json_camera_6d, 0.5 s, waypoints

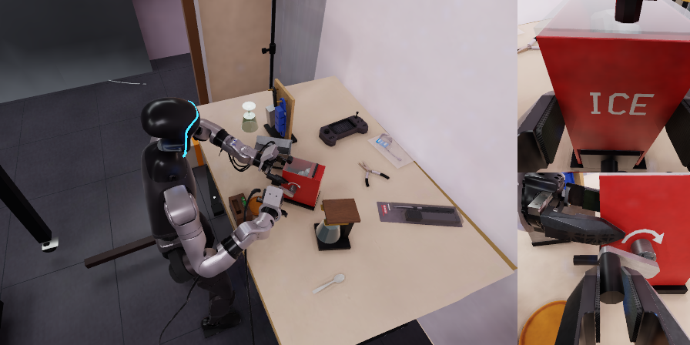R 66 71 1050, 33 -55 77, 94 28 -20, 17. L 106 4 1104, 91 41 -6, -37 72 -59, 70. Camera 965, 0 -64 -77
{"right": {"position": [0.066, 0.071, 1.050], "rotation": [0.103, -0.789, -0.606, 0.940, 0.277, -0.201], "gripper": 0.017}, "left": {"position": [0.106, 0.004, 1.104], "rotation": [0.199, -0.562, -0.803, -0.367, 0.717, -0.593], "gripper": 0.070}}

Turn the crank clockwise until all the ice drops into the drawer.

{"right": {"position": [0.128, 0.083, 1.028], "rotation": [0.081, -0.773, -0.630, 0.927, 0.291, -0.238], "gripper": 0.000}, "left": {"position": [0.105, 0.006, 1.102], "rotation": [0.189, -0.567, -0.802, -0.366, 0.717, -0.593], "gripper": 0.029}}
